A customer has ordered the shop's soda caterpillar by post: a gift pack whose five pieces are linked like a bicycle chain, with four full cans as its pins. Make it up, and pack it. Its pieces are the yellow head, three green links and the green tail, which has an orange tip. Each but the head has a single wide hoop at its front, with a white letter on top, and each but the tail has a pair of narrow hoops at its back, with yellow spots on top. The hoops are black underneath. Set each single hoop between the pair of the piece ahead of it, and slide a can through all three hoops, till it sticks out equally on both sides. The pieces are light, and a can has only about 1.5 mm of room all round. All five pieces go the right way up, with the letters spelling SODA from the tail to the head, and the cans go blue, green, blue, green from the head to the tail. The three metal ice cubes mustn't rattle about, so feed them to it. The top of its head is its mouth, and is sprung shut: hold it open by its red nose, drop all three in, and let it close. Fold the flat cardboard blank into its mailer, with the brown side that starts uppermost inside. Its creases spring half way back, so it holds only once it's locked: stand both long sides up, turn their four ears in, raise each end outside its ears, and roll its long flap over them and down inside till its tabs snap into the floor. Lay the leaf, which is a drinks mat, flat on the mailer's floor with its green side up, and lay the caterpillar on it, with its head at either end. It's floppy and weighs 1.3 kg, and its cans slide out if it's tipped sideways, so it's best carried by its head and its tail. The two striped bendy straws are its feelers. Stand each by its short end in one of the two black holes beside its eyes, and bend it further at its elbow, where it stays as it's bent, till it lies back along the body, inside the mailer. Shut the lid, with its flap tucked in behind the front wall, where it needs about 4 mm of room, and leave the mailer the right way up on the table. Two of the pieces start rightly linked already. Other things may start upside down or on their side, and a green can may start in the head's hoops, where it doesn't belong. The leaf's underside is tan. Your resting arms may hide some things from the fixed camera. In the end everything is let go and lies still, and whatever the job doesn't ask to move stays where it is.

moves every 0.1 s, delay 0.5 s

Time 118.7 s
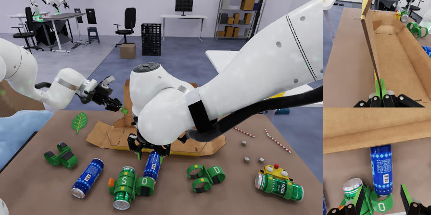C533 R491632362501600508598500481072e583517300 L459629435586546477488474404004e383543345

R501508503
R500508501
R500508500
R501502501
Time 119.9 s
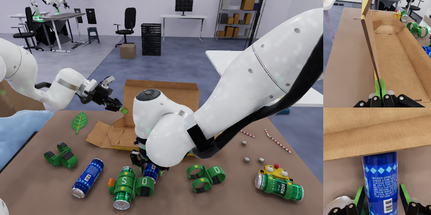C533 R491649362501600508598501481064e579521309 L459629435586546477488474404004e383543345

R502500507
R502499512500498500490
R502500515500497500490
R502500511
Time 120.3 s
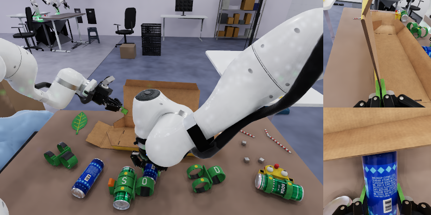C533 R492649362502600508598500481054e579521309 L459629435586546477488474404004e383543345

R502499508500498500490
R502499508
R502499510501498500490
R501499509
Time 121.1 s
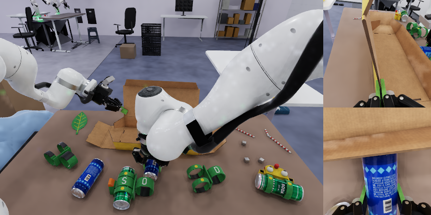C533 R492649368501600508599500487054e579522311 L459629435586546477488474404004e383543345

R501499503
R501499503
R501499503
R501499503
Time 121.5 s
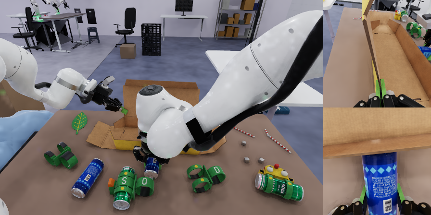C533 R493649370501600508599500488054e580523312 L459629435586546477488474404004e383543345

R501499503
R501499502
hold
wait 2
R500499500500500500514
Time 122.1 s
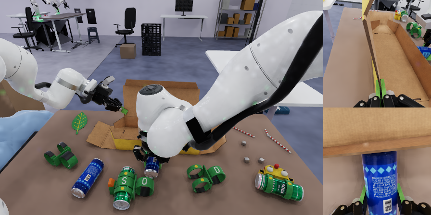C533 R493649370501600508599500488054e580523313 L459629435586546477488474404004e383543345

R500499500500500500512
R500499500500500500512
R500500499500499500506
R500502497
R500501498
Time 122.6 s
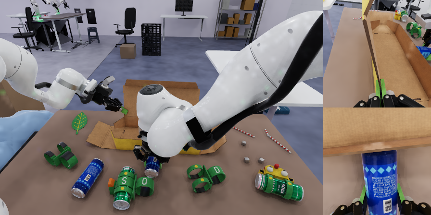C533 R493649371501600509599500488054e580523313 L459629435586546477488474404004e383543345

R500488498
R500476498
R515457502500501502500
R528450506501501504500
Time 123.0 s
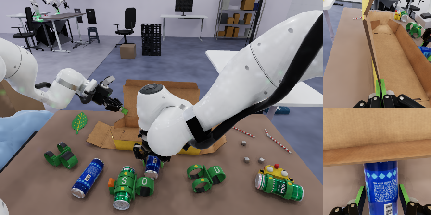C533 R493649371501600509599500489066e580523312 L459629435586546477488474404004e383543345

R546454512504501508464
R550463511505501510464
R555477513506501512467
R558484516506500512477
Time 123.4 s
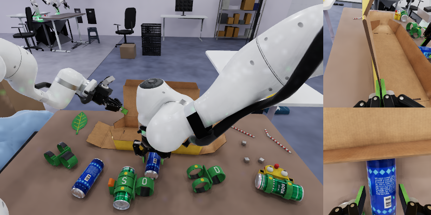C533 R493642372500600510599501489066e582520308 L459629435586546477488474404004e383543345

R560493517506500512487
R561497517505501512500
R560499517505501512500
R559500518506500512500
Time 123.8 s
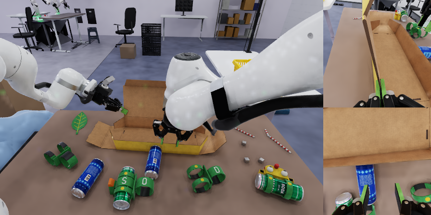C533 R511623378490598516598512487048e590513288 L459629435586546477488474404004e383543345

R559502518506500512500
R559504518506501512500
R559507519506501512500
R558511519506500512500
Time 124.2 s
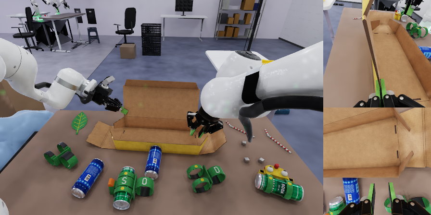C533 R537620386474594525595529488030e596511274 L459629435586546477488474404004e383543345

R545525517505500510500
R534534517504500509500
R506537510502500505500
R490532506
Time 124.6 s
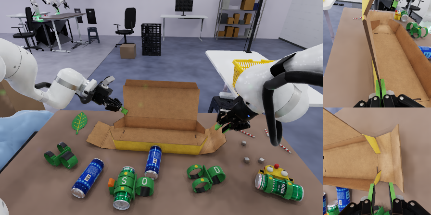C533 R563620395460586533589545490030e603511273 L459629435586546477488474404004e383543345

R484521502
R491517501
R498508501
R499503500
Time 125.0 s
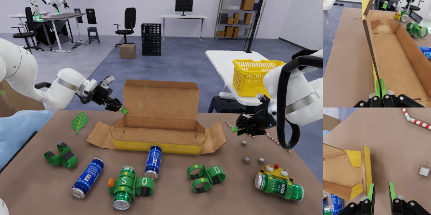C533 R581631401450578538582557492030e605511283 L459629435586546477488474404004e383543345

hold
hold
hold
R488501501500500500512
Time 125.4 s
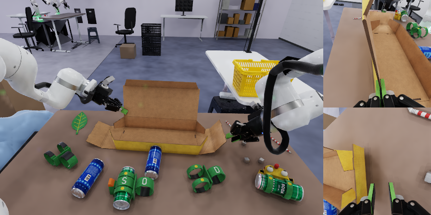C533 R577640402449577538582557493030e603512292 L459629435586546477488474404004e383543345

R476501503500500500512
R467501505500500499522
R468501505500501499513
R469494505500501500516
R468489504500501500507
